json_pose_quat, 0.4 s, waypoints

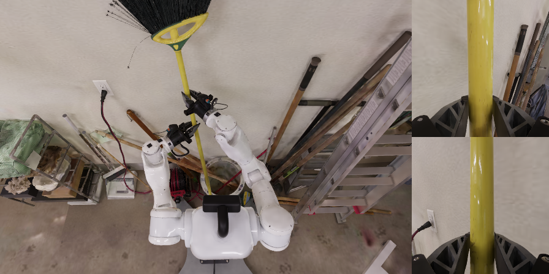R 535 151 1281, 73 68 -1, 68 -73 -7, 24. L 489 116 1101, 64 -77 -2, -74 -63 25, 24. Camera -116 38 2053, 49 2 -87, 3 -100 -1
{"right": {"position": [0.535, 0.151, 1.281], "rotation": [0.280, -0.671, -0.236, -0.645], "gripper": 0.024}, "left": {"position": [0.489, 0.116, 1.101], "rotation": [0.373, 0.681, -0.218, 0.592], "gripper": 0.024}}

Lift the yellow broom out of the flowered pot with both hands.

{"right": {"position": [0.519, 0.225, 1.221], "rotation": [0.273, -0.686, -0.238, -0.631], "gripper": 0.000}, "left": {"position": [0.466, 0.188, 1.045], "rotation": [0.377, 0.689, -0.212, 0.582], "gripper": 0.000}}
